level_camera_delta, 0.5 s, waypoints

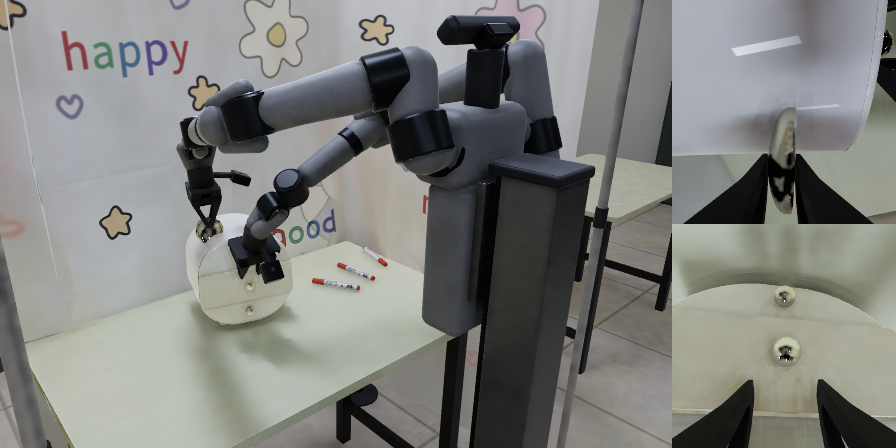R -199 542 1163, -22 91 35, -84 1 -54, 40. L -296 437 1211, 8 100 4, 38 1 -92, 16. Camera 694, 0 34 94, 100 0 0

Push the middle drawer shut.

R494498511500500502501 L501502499500500499487
